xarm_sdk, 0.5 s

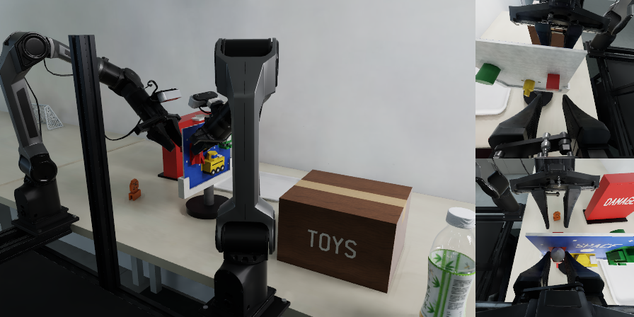R 252 -5 201, 1 71 -70, 100 -1 0, 27. L 251 78 199, 4 -73 -68, -100 -6 1, 38. Camera -507 -614 491, 79 52 -31, 55 -84 0
right.set_servo_cartesian([251.6, -4.8, 201.1, -179.6, -45.3, 89.0])
right.set_gripper_position(230)
left.set_servo_cartesian([251.0, 78.0, 198.7, 179.1, -47.1, -85.7])
left.set_gripper_position(324)

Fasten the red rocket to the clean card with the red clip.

right.set_servo_cartesian([247.9, 8.8, 201.2, -179.3, -45.6, 76.9])
right.set_gripper_position(0)
left.set_servo_cartesian([246.6, 108.0, 219.7, 180.7, -51.2, -63.8])
left.set_gripper_position(326)
